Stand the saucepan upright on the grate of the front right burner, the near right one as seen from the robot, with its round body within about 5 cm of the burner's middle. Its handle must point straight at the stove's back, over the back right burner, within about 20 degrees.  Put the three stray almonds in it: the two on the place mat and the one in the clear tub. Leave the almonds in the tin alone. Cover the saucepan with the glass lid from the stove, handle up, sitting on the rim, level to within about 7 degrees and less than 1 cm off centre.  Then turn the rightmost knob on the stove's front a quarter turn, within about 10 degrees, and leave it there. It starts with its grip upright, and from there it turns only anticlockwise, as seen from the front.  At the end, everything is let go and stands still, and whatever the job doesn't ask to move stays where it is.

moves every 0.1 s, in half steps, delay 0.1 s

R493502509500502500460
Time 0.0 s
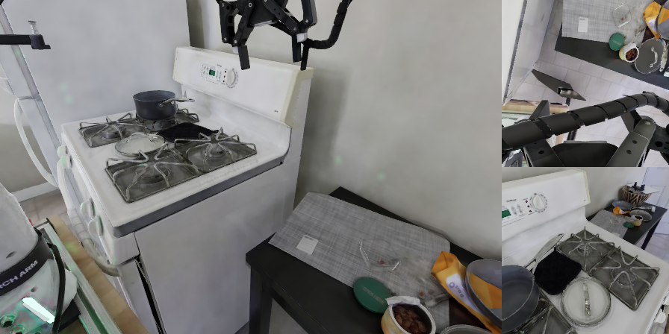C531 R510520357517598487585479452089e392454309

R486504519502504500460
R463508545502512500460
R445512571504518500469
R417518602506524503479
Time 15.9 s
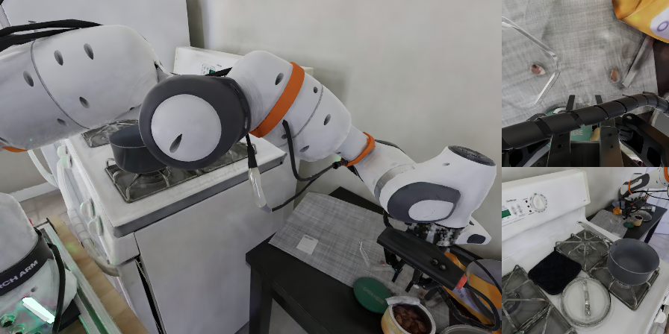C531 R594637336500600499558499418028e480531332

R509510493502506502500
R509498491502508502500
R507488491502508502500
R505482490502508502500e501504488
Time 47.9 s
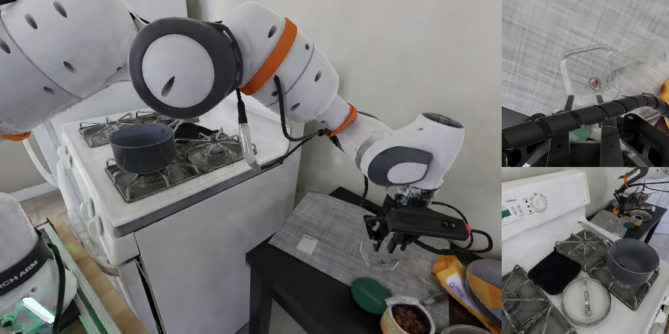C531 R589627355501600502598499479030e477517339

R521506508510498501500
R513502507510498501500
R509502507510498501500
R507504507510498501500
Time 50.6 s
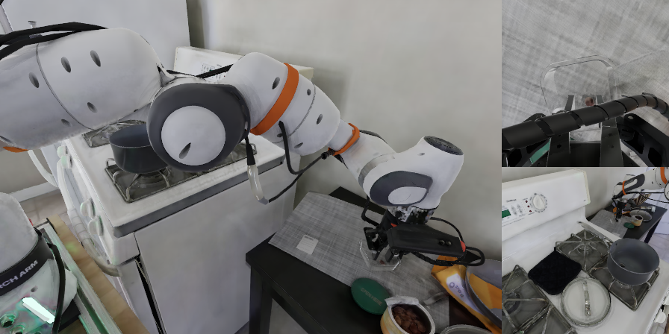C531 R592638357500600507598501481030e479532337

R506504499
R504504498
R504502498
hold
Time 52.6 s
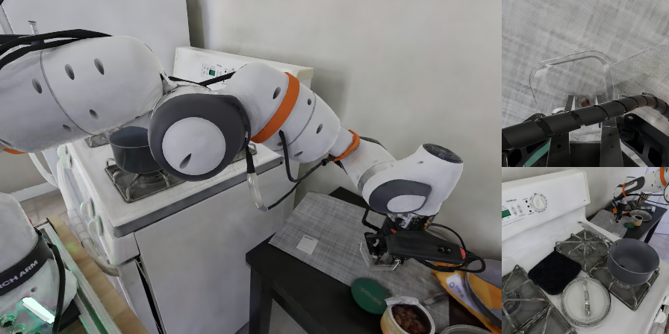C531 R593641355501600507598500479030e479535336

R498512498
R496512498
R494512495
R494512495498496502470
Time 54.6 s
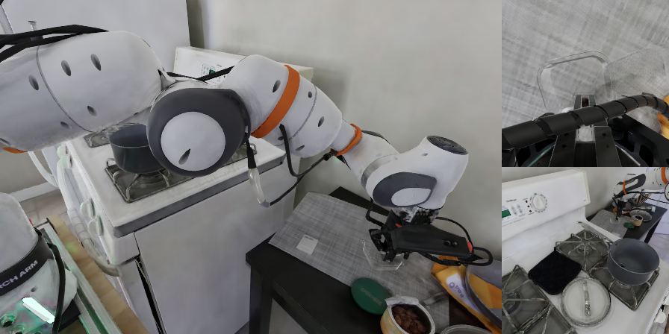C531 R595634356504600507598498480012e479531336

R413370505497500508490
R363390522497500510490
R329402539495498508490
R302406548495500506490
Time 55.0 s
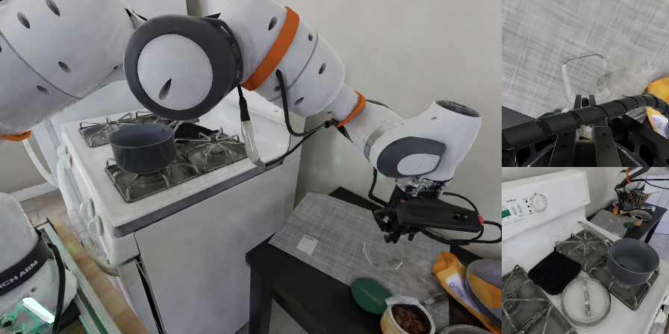C531 R590618357503600508598498480012e475512337

R276410546495502508490
R253422535495504510490
R240434522495506512490
R243436516495506510490
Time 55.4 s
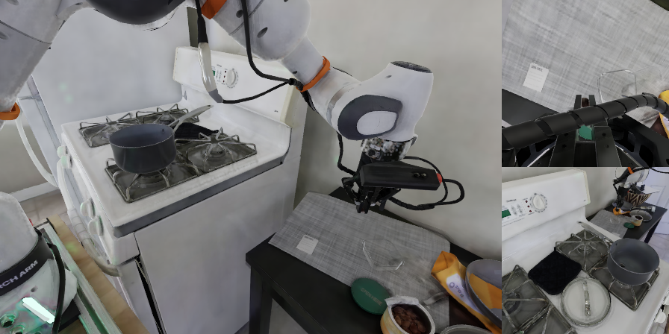C531 R571605369503600507598498483012e463489342

R257426520495506506490
R272410525496506500490
R282404530498506498490
R286402531498506498490
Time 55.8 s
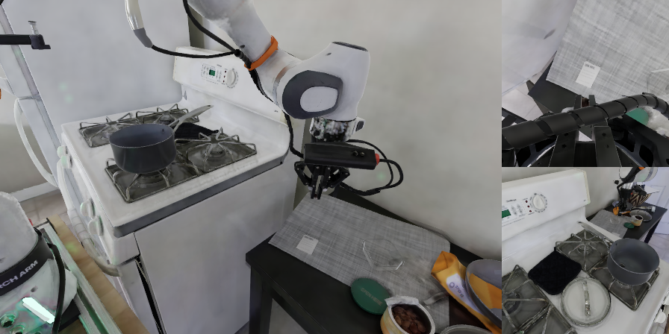C531 R542598376499600504598501483012e446471341

R290406529500506498490
R294410527500506498490
R296412526500506498490
R297414524498506498490
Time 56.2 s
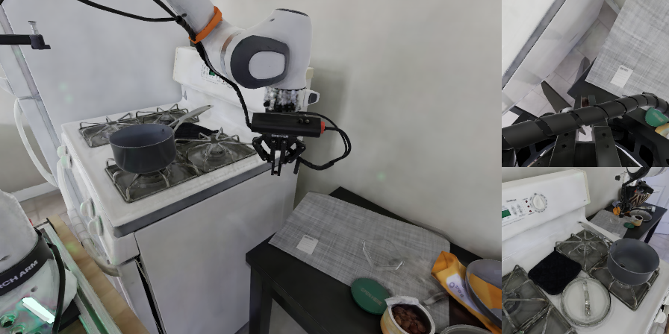C531 R514584387500600503598501483012e424458335

R297416522498506500490
R297416520498506500490
R301418518498506500490
R304420514498506500490
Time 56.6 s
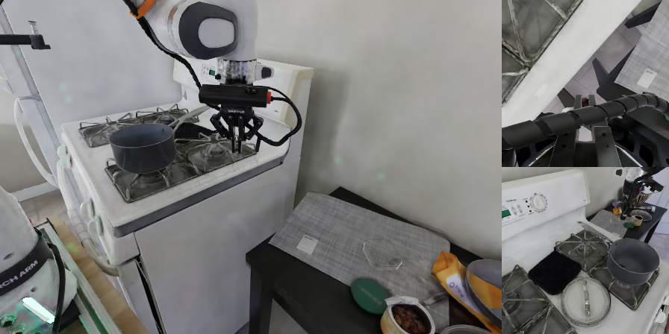C531 R492574395500600503599500483012e408453328

R308424515498506500490
R310426515498508500490
R311428519500508502490
R313436519500508504490
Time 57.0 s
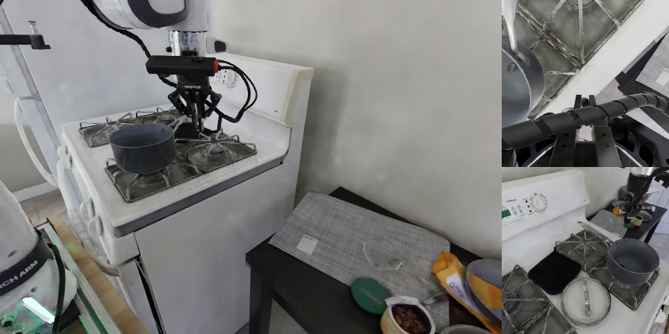C531 R466563403501600500599499484012e393453318

R317444520502508504490
R338476516502508504490
R356506510502508504490
R388558499500508504490
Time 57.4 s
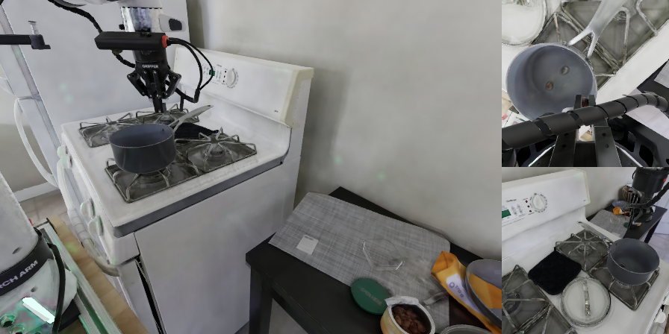C531 R442554411502600500599498484012e383454311

R414600491499510506490
R447636487501510506490
R469662485501510506490
R482654482501508506490
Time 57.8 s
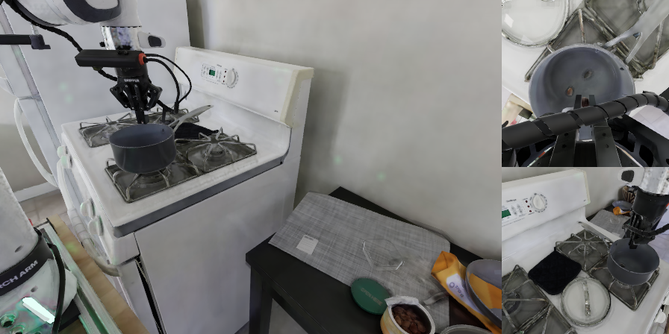C531 R431566413502600499599498484012e383454312

R486640482501508506490
R489602485502508504490
R493570485502510502490
R495538485502510502490
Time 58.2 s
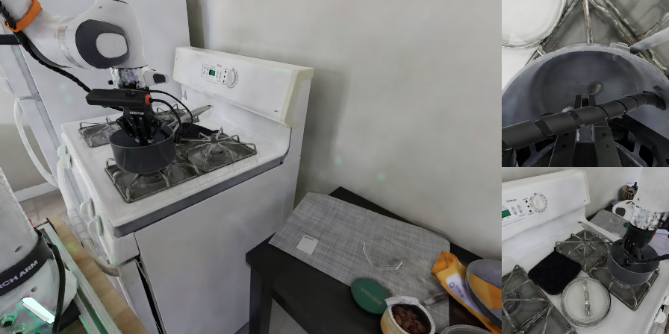C531 R429585412500600499599500484012e390453322

R500518484502508500490
R500508482502508500490
R502504480502508498490
R500504480500508498490
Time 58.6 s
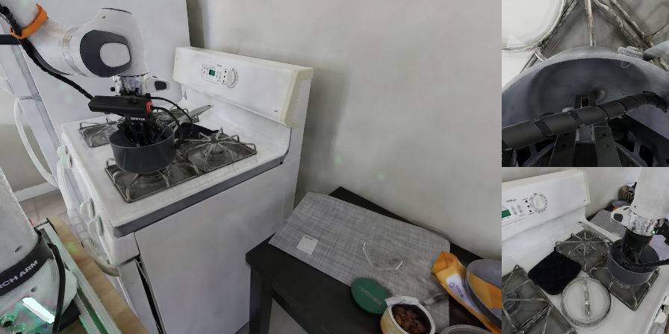C531 R429588413499600499599501483012e393453325

R500504480500508500490
R500504480500506500490
R502502484
R501498490
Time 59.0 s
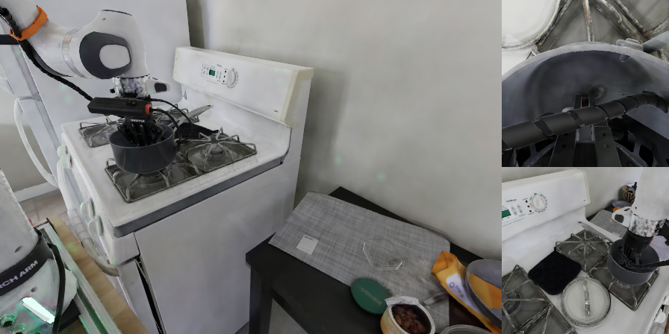C531 R429589411499600499598500481012e392453325

R499494494
R498494498
R498496500
hold
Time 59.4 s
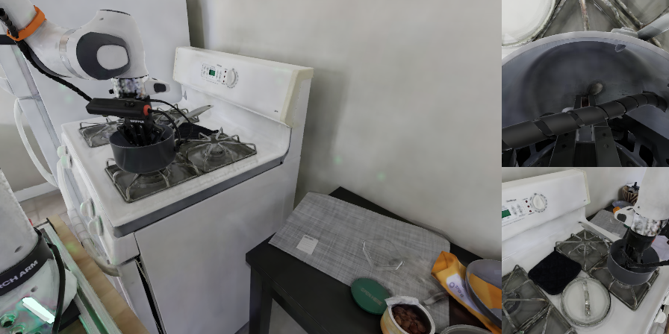C531 R429589410500600500598500480012e391453323

hold
R496502502
R496502502
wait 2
R498502500500500500514
R498502500500500500512
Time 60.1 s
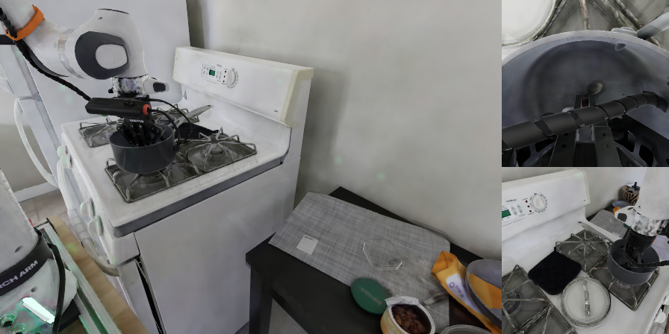C531 R429589410500600500598500480012e391453323

R498502500500500500512
hold
R500488502
R500476502
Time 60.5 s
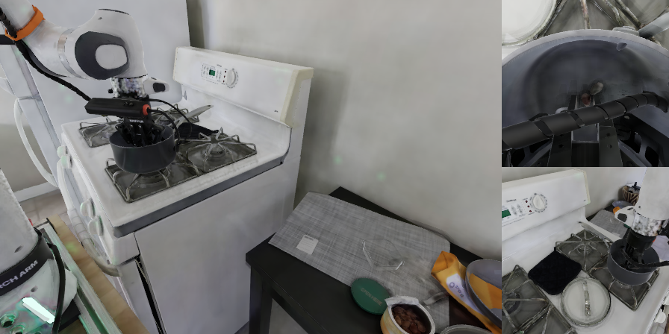C531 R429589410500600500598500480024e391453322

R500440502
R500404500
R502358502
R502328504500504500500
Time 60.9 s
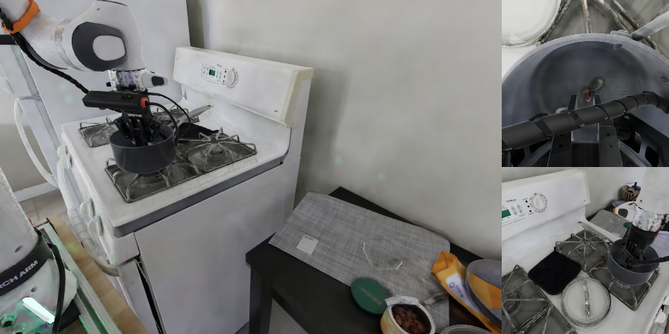C531 R428583411500600499598500480024e388453319

R492328517502518500521
R485342533502534500521
R475382552500554500518
R467418567498570500509
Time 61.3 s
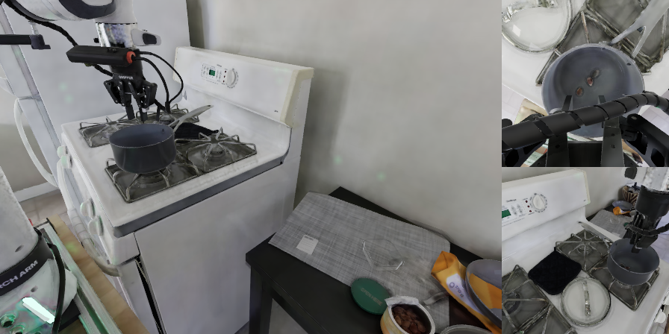C531 R427559414500600501596500470040e381455309

R466454581496580502500
R467476587496584504500
R470492593496586504500
R472500596493588505500
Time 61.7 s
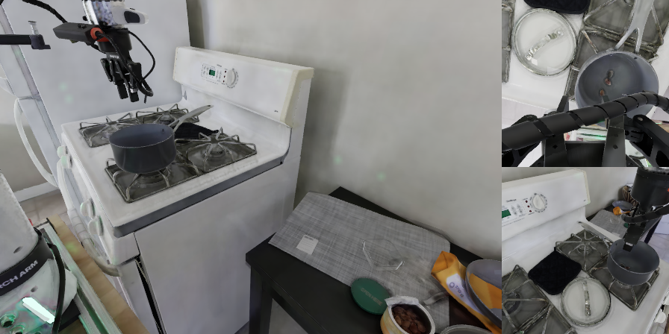C531 R420551425502600503578500437045e380455313

R472504600495590506500
R474506602495590506500
R476518602496588504500
R482528601496586502500
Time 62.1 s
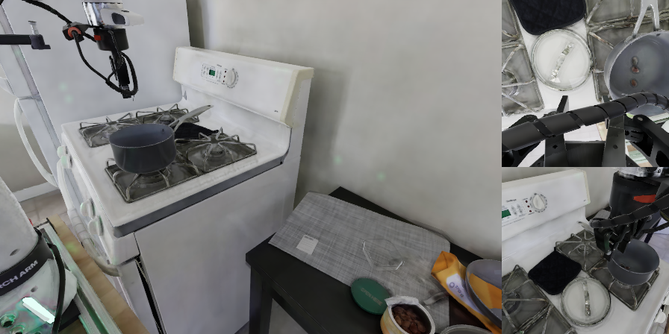C531 R412552437500600502543502410045e384454323

R489556593496576500500
R493580588498568500500
R501594568498548500500
R507598551498532500500
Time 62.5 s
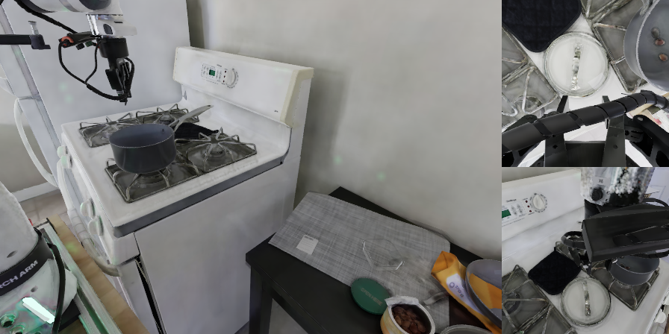C531 R407560448500600500508500400045e393454335

R514578536500518500500
R517556526500510500500
R518530520502506498500
R518514516
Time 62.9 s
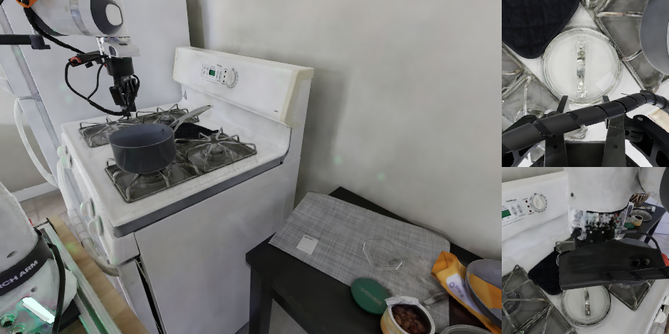C531 R406572451498600499498499400045e402456343

R521504514503502494500
R521500510501502494500
R521500510
R519500510
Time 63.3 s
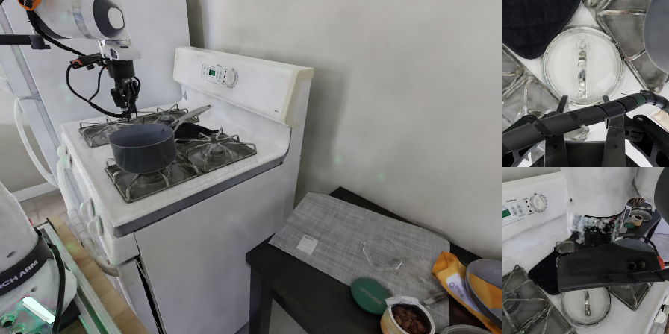C531 R406573452498600499498499400045e403456344

R517500510
R511500509
R505500507
hold
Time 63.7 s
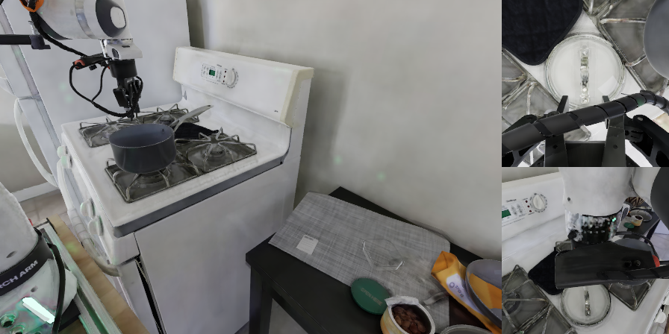C531 R408573453500600500497500400045e404456344

hold
hold
hold
hold
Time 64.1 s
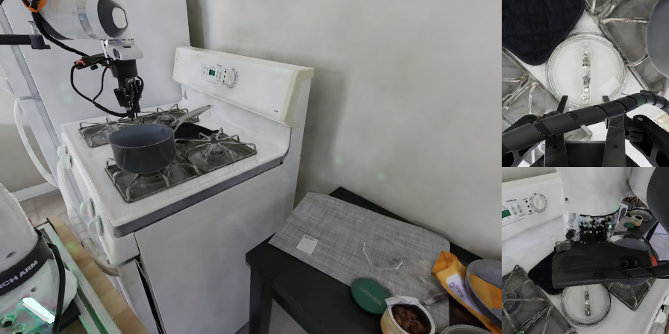C531 R408573454500600500497500400045e405456345

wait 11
R502514496
R502528496
R500558496
R500586500
R496606504
R493614507
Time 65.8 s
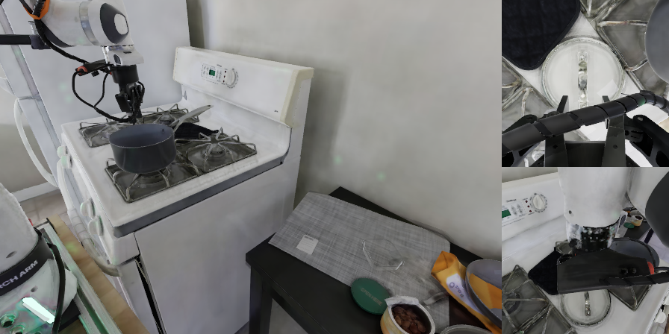C531 R409578452502600498497498400045e407457347

R489598509503500506500
R489578511503500506500
R489550513504500504500
R491528513
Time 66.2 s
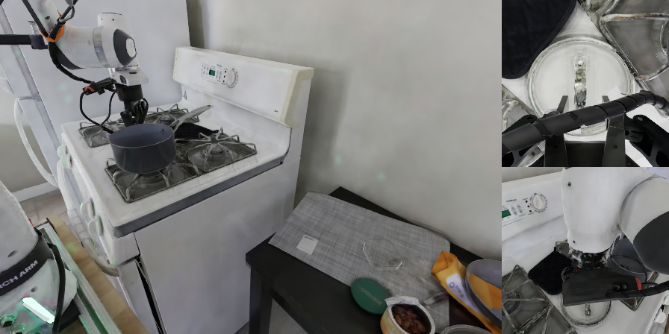C531 R410591452501600498497498400045e414460353

R491516513
R491510513
R491508511
R493510511
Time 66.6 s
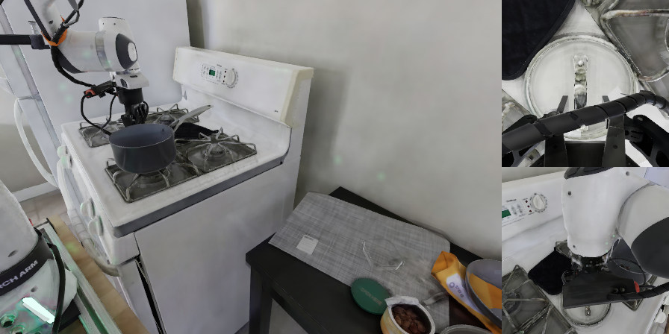C531 R409593452500600498497498400045e415461354

R495510510
R495508506
R498506502
hold
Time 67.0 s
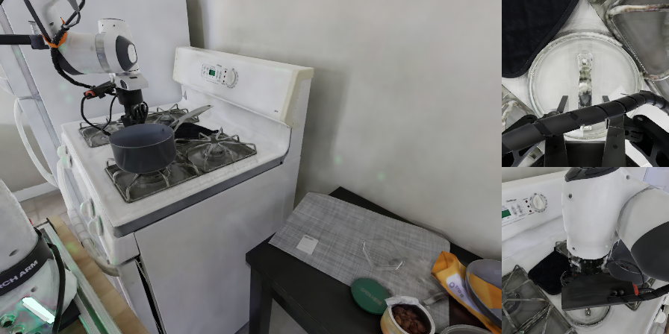C531 R408593453500600499497499400045e415462355

hold
hold
hold
R500498500500500500460
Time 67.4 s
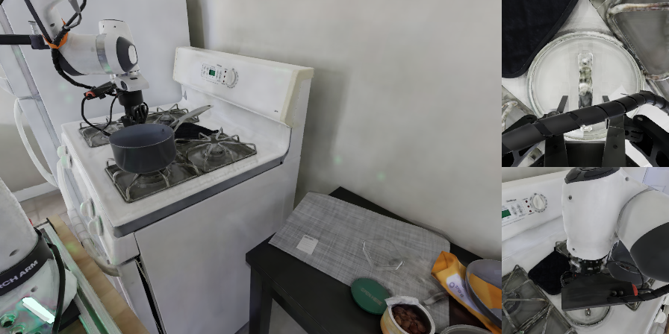C531 R408594453500600500497500400045e415462355

R500500500500500500460
R500500500500500500460
R500500500500500500468
R500500500500500500477
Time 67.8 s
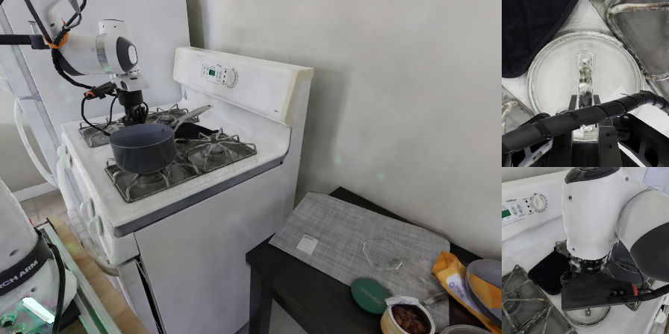C531 R408594453500600500497500400019e415462355

R500500500500500500485
R500500500500500500485
R500486500500500500485
R500474500
R500438500
R500402500
R500352496
